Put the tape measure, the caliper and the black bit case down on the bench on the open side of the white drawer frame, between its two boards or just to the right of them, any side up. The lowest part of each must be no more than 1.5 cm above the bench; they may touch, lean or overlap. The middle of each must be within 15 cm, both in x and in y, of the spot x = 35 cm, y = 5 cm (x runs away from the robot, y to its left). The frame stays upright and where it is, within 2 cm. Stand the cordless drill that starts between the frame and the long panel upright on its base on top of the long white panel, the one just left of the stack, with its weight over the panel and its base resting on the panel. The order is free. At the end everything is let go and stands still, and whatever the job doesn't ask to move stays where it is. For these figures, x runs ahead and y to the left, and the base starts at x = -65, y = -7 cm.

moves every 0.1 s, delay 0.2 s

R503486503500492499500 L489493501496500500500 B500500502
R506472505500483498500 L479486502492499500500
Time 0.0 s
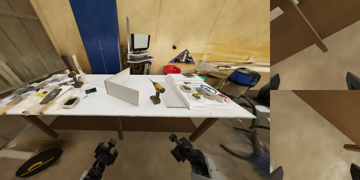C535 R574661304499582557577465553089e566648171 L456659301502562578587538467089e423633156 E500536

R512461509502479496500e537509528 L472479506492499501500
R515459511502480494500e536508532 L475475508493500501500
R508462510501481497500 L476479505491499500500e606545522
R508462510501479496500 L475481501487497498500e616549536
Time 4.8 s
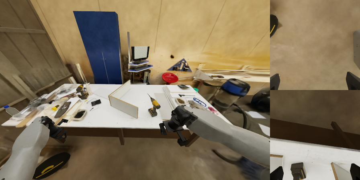C535 R555635315493599508403495478089e651599257 L345672323500600502598501479089e391633225 E500536

R499492503502495497500 L492495501
R502487507504495497500 L493496501
R500492503502496498500e504481509 L495497500499500500500
R500497500e505483506 L498498500
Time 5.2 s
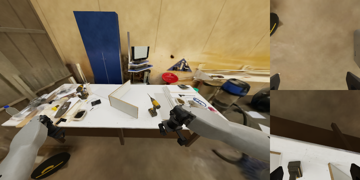C535 R554633316496600509404498472089e651594260 L341671324499600501598501480089e388630227 E500536

R502495502e504487504 L499498500
R504492506
R504497502
R503499500
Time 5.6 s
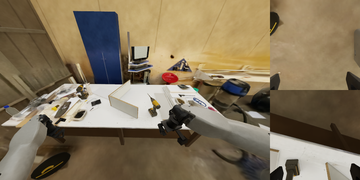C535 R553633315496600509405499469089e651591263 L340671324499600500598501480089e387629228 E500536

R502500500
hold
B505500500
B510500500
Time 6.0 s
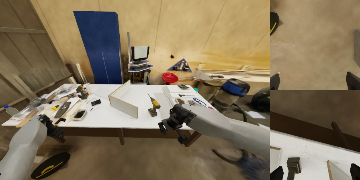C535 R553632316496599510405499469089e652590263 L340671324499600500598501480089e387629228 E500536

B515500500
B518500500
B519500500
B520500500
B520500500
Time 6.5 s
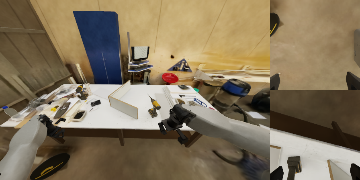C535 R554632318496599510405499468089e653590266 L341671325499600500598501480089e389629229 E500536

B520500500
B520500500
B520501500
B520501500
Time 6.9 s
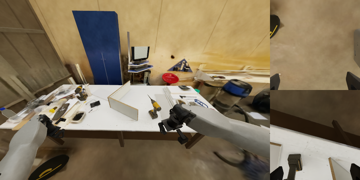C535 R555630318496599510405499468089e654588266 L342669324499600500598501481089e390627228 E500536

B520501500
B520501500
B519501500
B519501500
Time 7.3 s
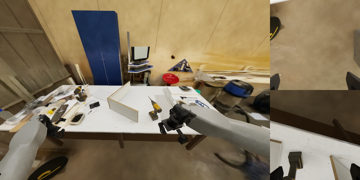C535 R555632317496599510405499468089e654590265 L342671322499600500598501481089e390629226 E500536

B519501500
B520501500
B520501500
B520501500
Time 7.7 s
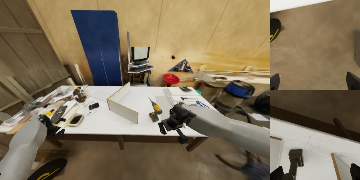C535 R556631313496599510405499469089e654589260 L343670322499600500598501479089e390628225 E500536

B520501500
B520501500
B520501500
B520501500
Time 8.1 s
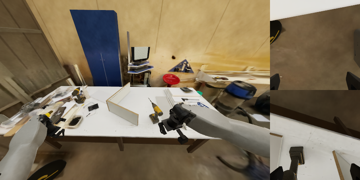C535 R555630318496599510405499469089e654588264 L342669325499600500598501480089e389627228 E500536

B520501500
B520501500
B520501500
B520501500
